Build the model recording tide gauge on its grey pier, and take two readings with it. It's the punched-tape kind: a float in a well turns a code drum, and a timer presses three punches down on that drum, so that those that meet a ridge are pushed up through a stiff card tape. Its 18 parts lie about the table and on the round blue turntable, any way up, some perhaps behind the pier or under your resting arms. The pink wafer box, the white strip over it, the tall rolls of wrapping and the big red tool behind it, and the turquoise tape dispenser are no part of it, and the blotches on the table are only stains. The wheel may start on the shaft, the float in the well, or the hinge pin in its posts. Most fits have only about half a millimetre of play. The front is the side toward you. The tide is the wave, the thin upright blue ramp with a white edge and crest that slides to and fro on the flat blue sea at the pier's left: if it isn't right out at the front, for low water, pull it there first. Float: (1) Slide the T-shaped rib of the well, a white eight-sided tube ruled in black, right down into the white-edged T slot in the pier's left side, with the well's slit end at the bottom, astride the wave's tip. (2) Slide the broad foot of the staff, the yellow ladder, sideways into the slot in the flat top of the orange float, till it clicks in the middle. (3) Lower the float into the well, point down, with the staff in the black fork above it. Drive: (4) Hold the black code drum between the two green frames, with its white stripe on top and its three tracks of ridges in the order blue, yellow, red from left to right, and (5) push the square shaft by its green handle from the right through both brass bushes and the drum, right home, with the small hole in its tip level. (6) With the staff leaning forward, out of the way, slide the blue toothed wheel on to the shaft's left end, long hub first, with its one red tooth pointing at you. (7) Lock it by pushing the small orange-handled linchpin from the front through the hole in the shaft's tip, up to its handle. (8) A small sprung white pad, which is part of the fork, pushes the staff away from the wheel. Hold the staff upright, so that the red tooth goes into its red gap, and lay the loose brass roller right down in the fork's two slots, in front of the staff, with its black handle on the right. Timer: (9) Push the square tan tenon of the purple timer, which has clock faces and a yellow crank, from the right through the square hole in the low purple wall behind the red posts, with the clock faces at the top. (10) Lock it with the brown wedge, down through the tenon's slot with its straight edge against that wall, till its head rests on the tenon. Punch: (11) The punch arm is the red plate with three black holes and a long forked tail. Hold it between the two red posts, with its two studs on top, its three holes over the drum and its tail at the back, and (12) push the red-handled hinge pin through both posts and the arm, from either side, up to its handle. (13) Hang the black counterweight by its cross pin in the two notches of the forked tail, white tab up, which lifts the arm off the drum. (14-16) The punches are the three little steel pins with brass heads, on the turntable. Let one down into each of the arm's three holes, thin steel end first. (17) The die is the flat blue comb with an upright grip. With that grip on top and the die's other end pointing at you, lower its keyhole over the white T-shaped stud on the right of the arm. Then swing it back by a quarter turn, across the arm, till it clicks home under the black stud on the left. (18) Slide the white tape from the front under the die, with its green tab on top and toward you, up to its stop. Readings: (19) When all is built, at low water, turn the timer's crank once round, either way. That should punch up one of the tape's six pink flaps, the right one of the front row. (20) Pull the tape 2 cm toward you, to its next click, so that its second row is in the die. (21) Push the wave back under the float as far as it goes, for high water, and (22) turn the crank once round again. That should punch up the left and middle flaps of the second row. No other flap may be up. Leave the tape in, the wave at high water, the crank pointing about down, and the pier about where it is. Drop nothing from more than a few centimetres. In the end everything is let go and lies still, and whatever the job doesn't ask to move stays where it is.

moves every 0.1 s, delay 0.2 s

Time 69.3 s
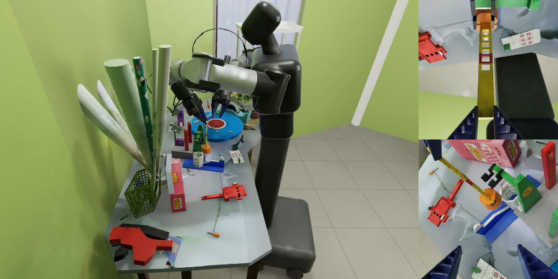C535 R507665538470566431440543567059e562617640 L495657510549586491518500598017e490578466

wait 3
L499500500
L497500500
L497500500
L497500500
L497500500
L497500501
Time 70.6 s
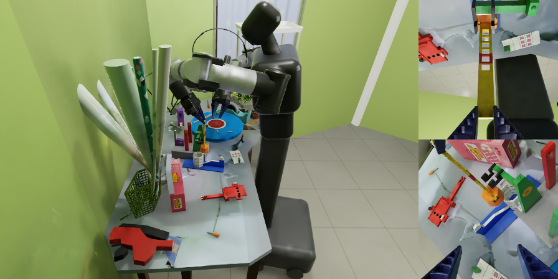C535 R507665538470566431440543567059e562617640 L493657510550586491518500598017e490578467

L496500501
L498501501
L498501500
L497500500
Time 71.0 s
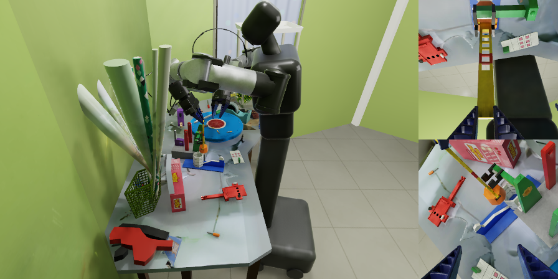C535 R507665538470566431440543567059e562617640 L492657511550586492518499598017e490579468

L497500501
L497501501
L497501500
L497501500
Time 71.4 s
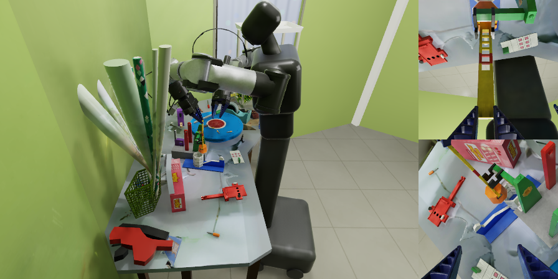C535 R507665538470566431440543567059e562617640 L490656511550586492518499598017e490580469

L496501501500499500490
L496501501
L496501501
L496501501
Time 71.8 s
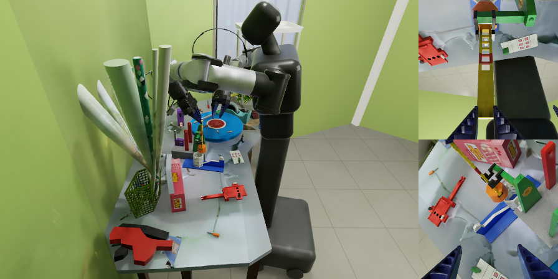C535 R507665538470566431440543567059e562617640 L489656511550586492517499599017e490580469

L496501501
L497501501500499499490
L497501501
L497502501
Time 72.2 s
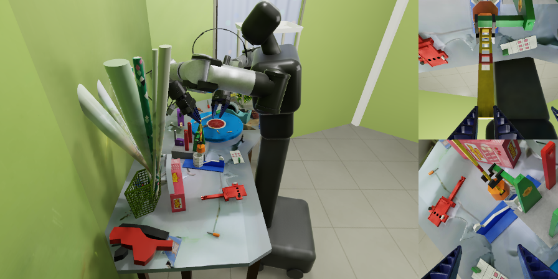C535 R507665538470566431440543567059e562617640 L488656511551586492517499599018e490581471

L497502501
L497502501
L497502501
L497503501
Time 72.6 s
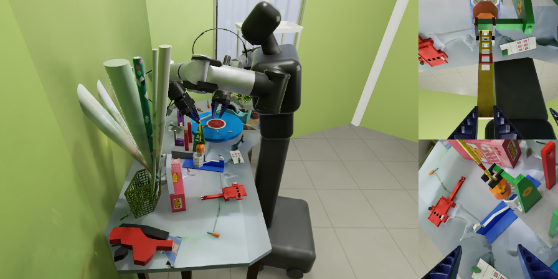C535 R507665538470566431440543567059e562617640 L487657511551585492516499599018e490582472

L497503501
L496503501
L496503501
L497502501
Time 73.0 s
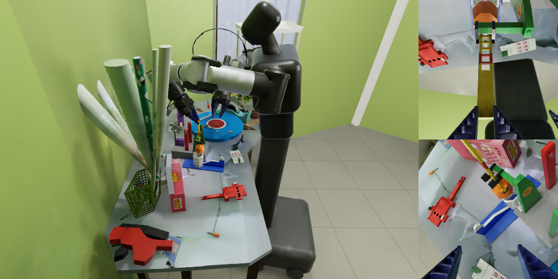C535 R507665538470566431440543567059e562617640 L486657511551585492517499599018e489583473

L498503500
L499504500
L499505500
L499505500
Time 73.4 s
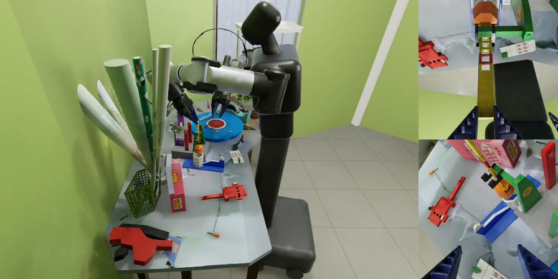C535 R507665538470566431440543567059e562617640 L485658512551585492516499599018e489584474

L499505500
L499505501
L499505501
L499504500
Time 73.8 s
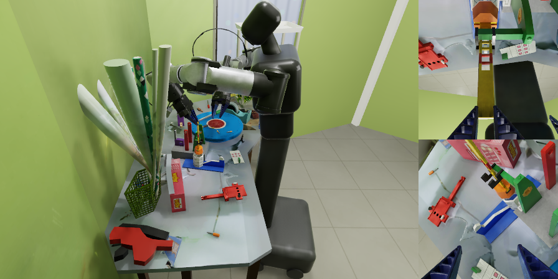C535 R507665538470566431440543567059e562617640 L485660512551585492516499599018e489584474

L499504500
L499505500
L499505500
L499505500
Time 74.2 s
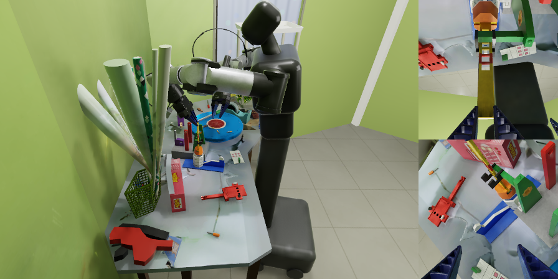C535 R507665538470566431440543567059e562617640 L485661512551585492516499599018e489585474

L499505501
L499505500
L499505500
L499505500
